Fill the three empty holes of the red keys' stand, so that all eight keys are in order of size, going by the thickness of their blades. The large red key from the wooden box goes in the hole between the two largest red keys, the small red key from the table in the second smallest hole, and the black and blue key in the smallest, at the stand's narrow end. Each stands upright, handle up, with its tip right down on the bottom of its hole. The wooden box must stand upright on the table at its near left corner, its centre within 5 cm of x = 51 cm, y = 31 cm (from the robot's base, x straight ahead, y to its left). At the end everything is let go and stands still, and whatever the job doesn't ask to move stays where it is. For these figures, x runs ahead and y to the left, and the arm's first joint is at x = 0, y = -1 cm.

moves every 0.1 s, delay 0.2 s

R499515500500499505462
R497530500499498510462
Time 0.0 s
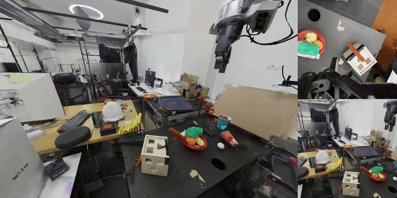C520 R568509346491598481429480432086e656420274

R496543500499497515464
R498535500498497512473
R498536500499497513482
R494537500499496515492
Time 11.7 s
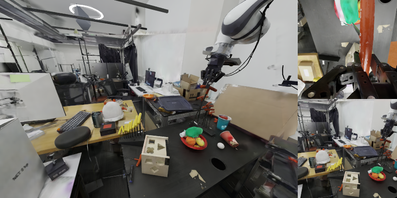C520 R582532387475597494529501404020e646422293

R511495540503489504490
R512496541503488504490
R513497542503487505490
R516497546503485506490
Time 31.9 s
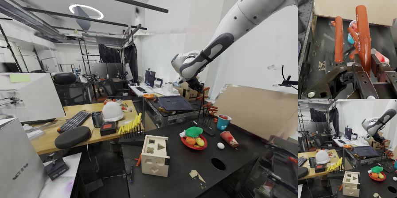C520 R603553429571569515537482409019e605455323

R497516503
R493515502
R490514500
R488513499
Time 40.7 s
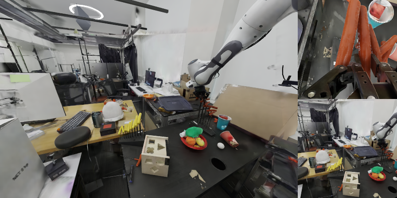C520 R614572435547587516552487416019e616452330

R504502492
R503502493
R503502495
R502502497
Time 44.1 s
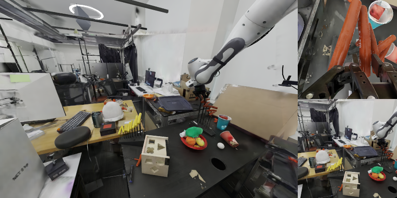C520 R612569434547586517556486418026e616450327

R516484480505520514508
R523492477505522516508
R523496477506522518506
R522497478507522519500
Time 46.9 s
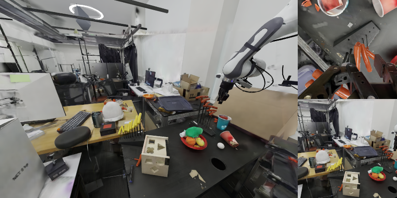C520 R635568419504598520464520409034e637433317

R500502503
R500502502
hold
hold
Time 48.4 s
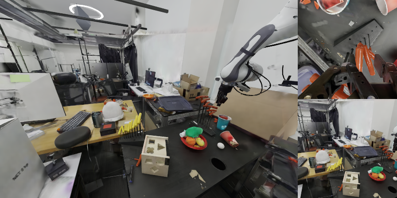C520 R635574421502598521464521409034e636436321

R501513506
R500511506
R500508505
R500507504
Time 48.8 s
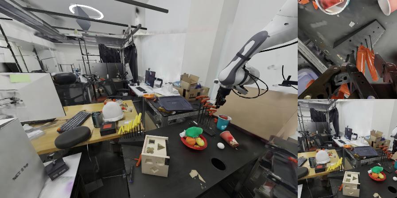C520 R635579422502598521464521409034e635439325

R500508504
R500509504
R500509504
R500507504
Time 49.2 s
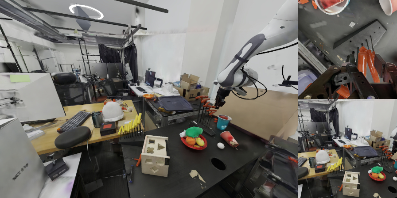C520 R635581423502598521463521409034e635440327

R500504503
R500501503
R499500502
R499499502
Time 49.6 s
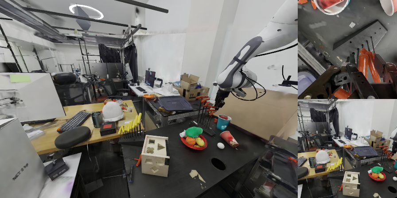C520 R635583423503598521464521409034e635441328

hold
R500500501500501500467
R500500501500501500467
R500500500500501500470
R500500500500500500479
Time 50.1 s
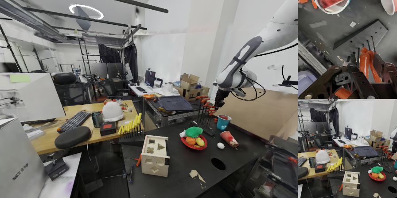C520 R635583424502598521463521409026e635442328

R500500500500500500486
R500500500500500500486
R500500500500500500486
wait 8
R500500502500495499490
R500499505499490499490
R499499508499483498490
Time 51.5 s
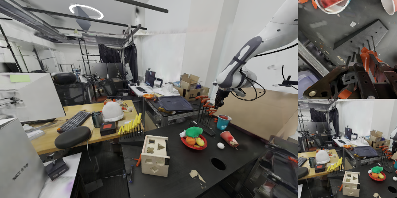C520 R635583424502598521464521409015e635442328

R499499510498479498490
R499499511497477497490
R499499512497476497490
R498499512497476497490
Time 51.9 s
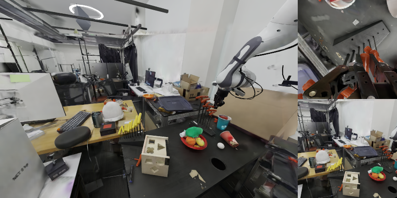C520 R635583426500598522478521405015e637442329

R498499511497477497490
R499499508497482497490
R498499508497483497490
R498499508497482497490
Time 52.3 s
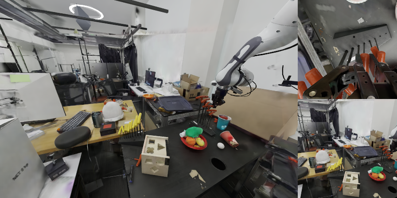C520 R634583429498598520499520402015e639443331

R498500507497483497490
R499500507497484498490
R500500504498489498490
R500500502498493498490
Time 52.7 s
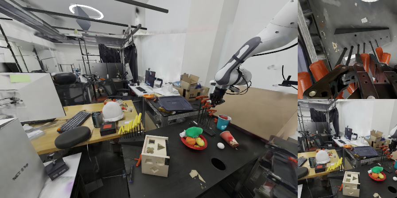C520 R633583431496598518515518403015e641444333

R500500501498496498490
R500500500498497498490
R500500499498497499490
R500500499498497499490
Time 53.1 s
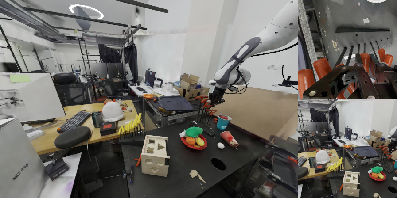C520 R633583433496598517520518404015e642445333

hold
R501500498
R502500498
R502500497
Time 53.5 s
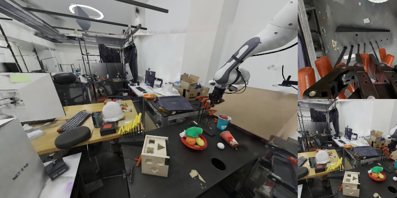C520 R633583433496599517522517404015e642445334

R502500497
R502500497
R501500497
R501500497
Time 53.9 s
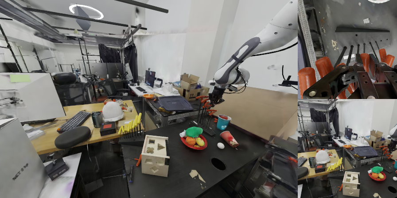C520 R633583433496599516523517404015e642445334

R500500497
R500500497
R500500497500500500514
R500500497500500500510
R500500497500500500510
R500498500
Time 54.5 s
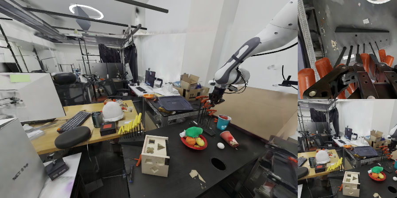C520 R633583433496599515523516404018e642445334

R499496503
R499496503
R499496503
R499496503
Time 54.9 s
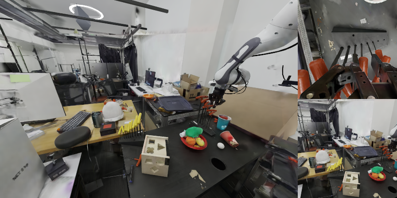C520 R633584431496599514523515404025e642445334

R499497503
R499498502
hold
hold
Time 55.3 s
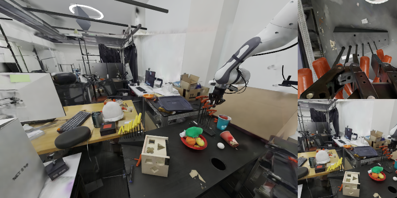C520 R633583432496599515523516404025e642445334

hold
hold
hold
R500489497
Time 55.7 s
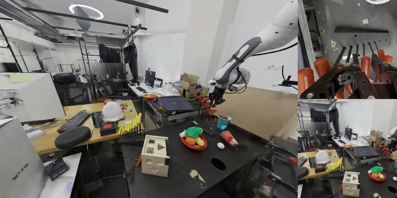C520 R633582432496599516523516404025e642444333

R501477495
R499466490
R497458484
R487462474
R478468467497501499500
R471475462497502499500
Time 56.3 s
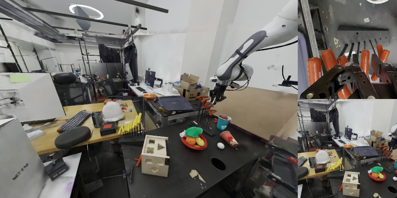C520 R632574432495598518524519405025e643440329

R477484468497503498500
R478485468497503498518
R479484469497503498518
R476482467497503499516
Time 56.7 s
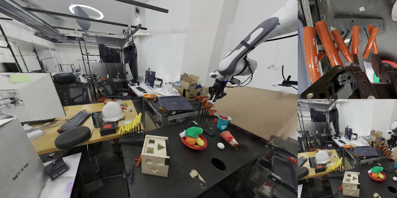C520 R624567424495598518524518405026e641434320

R481484473498503499507
R480483472498503499500
R479482470498503498500
R475481467498503498500
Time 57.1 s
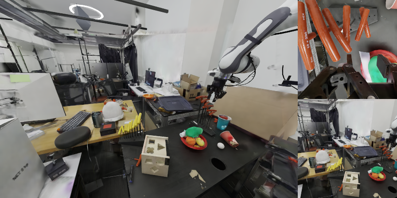C520 R615563416495598517524518404043e640430314

R480484473498503498500
R479483472498503499500
R479483472498503499500
R476481469497503499500
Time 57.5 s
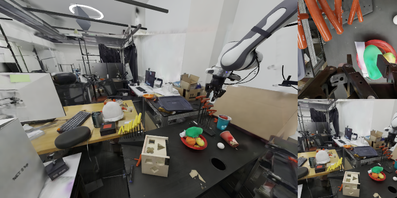C520 R607558408496598517523518404043e640427308

R480484474498503498500
R477484473498503498500
R475484472498503498500
R471484469498504499500
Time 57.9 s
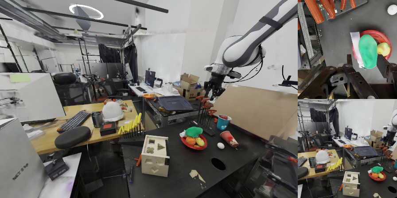C520 R600554401496599516523517404043e641425302

R477487475498503499500
R476488475498504499500
R475489474498504498500
R470489472498504498500
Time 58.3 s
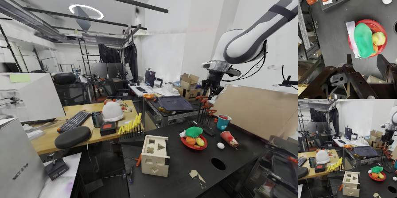C520 R591550393495599516522516404043e641423297

R476491477498503498500
R473493477498504498500
R472495477498505498500
R467496475498505498500
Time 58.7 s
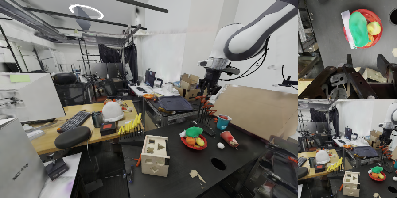C520 R582548386496599515521516403043e641422293

R474496480498504498500
R471498481498505498500
R469500483498505498500
R463502482497506497500
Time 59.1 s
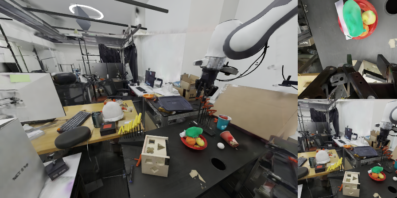C520 R572548378496599514519515403043e640422292

R469502487498505497500
R466508489497505497500
R464513490497506497500
R459517489497507497500
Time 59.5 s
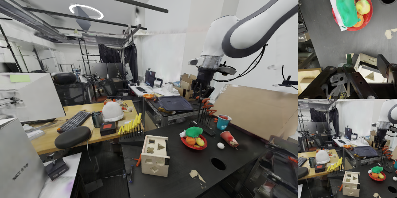C520 R563547371496599513516514402043e638422291

R465516493497506497500
R464519494497506497500
R462521495497506497500
R458524494497507497500
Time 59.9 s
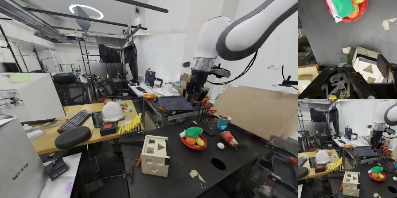C520 R554550366496599512513512402043e633424294

R465521496497506497500
R464524496497506497500
R463527497497507497500
R459530497497507497500
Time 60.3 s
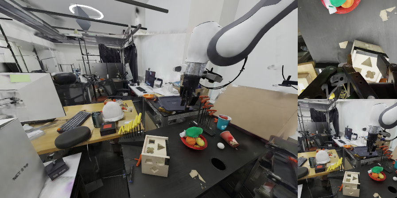C520 R544555362497599509509510401043e627427297

R465526499498506497500
R463529499498506497500
R462531499498507497500
R458533498497507497500
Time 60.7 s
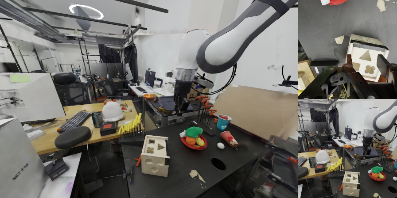C520 R535561359497600507505507400043e620431301

R465528500498506497500
R463530499498506497500
R462531499498507497500
R459533497498508497500
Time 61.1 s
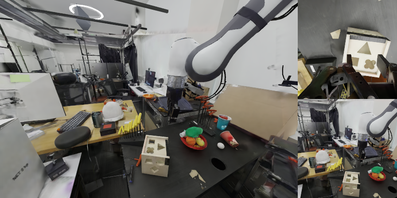C520 R526568356497600505501505400043e612436305

R466529499498507497500
R465531498498507497500e469535515
R464531498497507497500
R464531498497507497500
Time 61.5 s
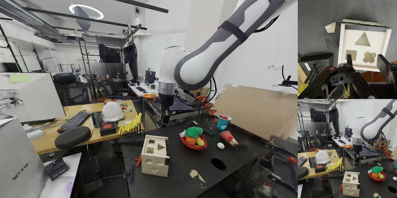C520 R517575354497600504496503400043e605443308

R466529499498506497500
R473530501499505496500
R480528503499504496500
R486526504500504497500
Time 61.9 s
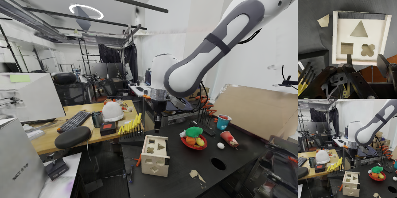C520 R508581351497600501492501400043e599450310

R489523505500503497500
R491520505500503497500
R491518505501503497500
R491517505501503497500
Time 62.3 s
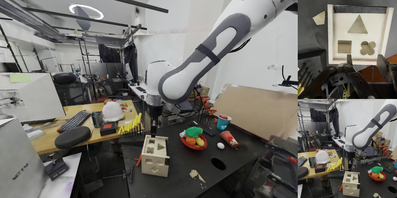C520 R505587351498600500491500400043e596455312

R492517504501503497500
R493517505501503497500
R494514505501503497500
R495512506501502498500
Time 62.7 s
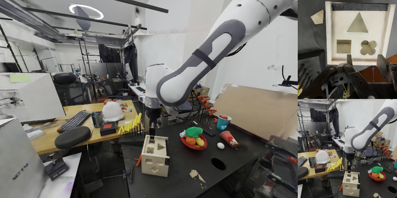C520 R504590350498600499490499401043e594457312

R496509506501502498500
R496508506501502498500
R496508506501502498500
R496508506501502498500
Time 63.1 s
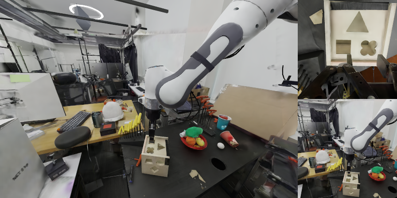C520 R503591350499600499489499401043e594458313

R497508505501502498500
R499506504501501498500
R499503502
hold
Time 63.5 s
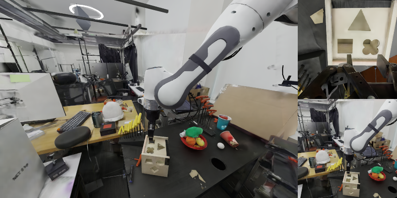C520 R503593351499600499488499401043e593460313

hold
R501498500
R502498500
R503499500
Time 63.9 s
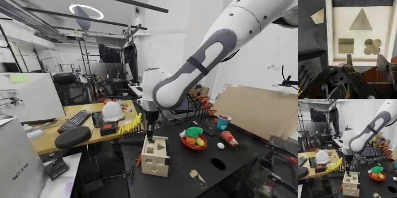C520 R502593352500600500488500401043e592461313

R502499499
R502499499
R502499499
R502499499
R502499499
R502512498
R503525498500501500500
R502534498
R499539499
R495532501
R493527502
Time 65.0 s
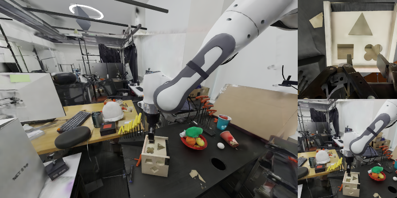C520 R504598351502600499487500401043e591463313

R490522503
R489515504
R489515504
R490515505
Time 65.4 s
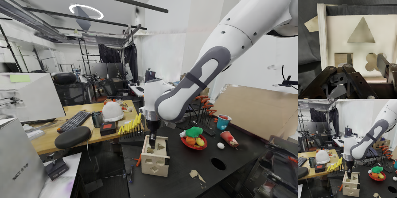C520 R505605350503600499487499401043e589467314

R490515505
R490513505
R490513504
R490513504
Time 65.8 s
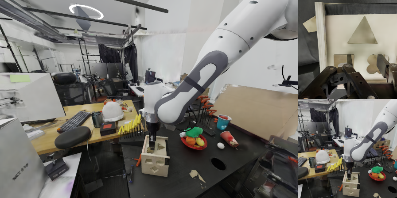C520 R505608350503600499487499401043e588469315

R491515503
R492516503
R492516503
R492516503
R492516503
R492516503
R493516503
R497515501
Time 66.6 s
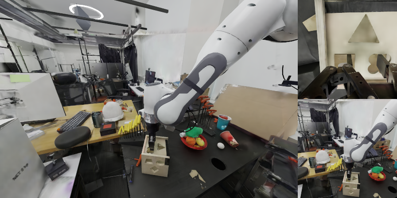C520 R504609351502600500487500401043e588470315

R497505502
R497494502
R497486503
R499485501
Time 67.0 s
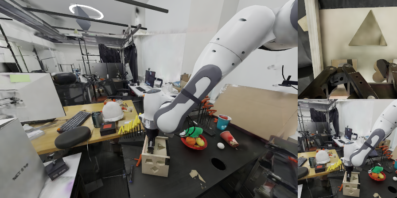C520 R503617351500600500487500401043e586475316

R503488499
R506491497
R506494496
R507496496
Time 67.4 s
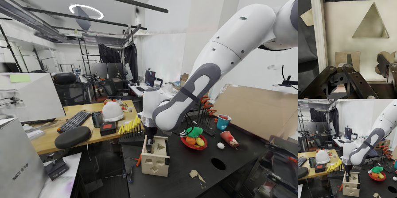C520 R501614352499600501487501401043e586475315

R506499495
R505501496
R503501497
hold
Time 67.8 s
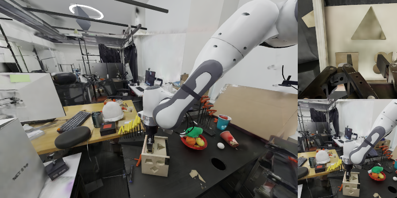C520 R502613352500600501487501401043e586473315

hold
hold
R498500500
R498500500
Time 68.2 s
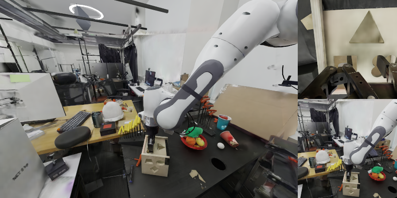C520 R503613351501600500487500401043e587473315

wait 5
R499501501500501500460
R499501501500501500460
R499501501500501500461
R499501501500500500470
R499501501500500500472
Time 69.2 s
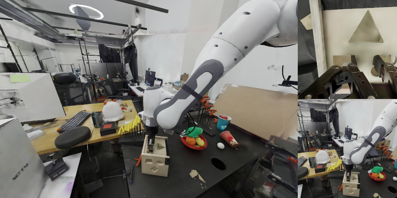C520 R503613351501600500486500401030e587473315

R499501501500500500472
R499501501500500500472
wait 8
R499491501
R499482501
R502473493500502500490
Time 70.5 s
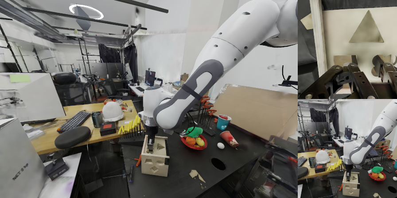C520 R503613351501600500486500401029e587473315

R505466485500505500490
R512469470500510500490
R519474456499513499490
R520480459500511499490
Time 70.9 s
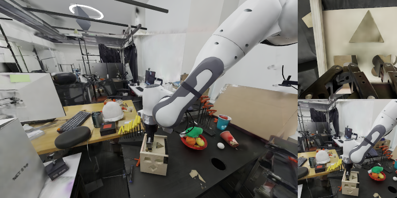C520 R502610351500600501483501401029e587472314

R522484457500512500490
R524486458501514501490
R522487468502511501490
R524486466502512501490
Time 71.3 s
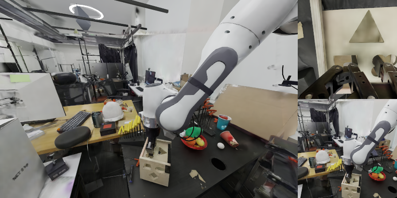C520 R504608339501600499472499404029e587466310

R523486467502512501490
R521485469502512501490
R519491474502509501490
R516496481501507501490
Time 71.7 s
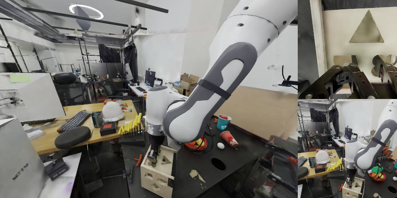C520 R508608329502600499460500408029e587462305

R514498488501505501490
R511500494501503502490
R508501498502502502490
R506502499
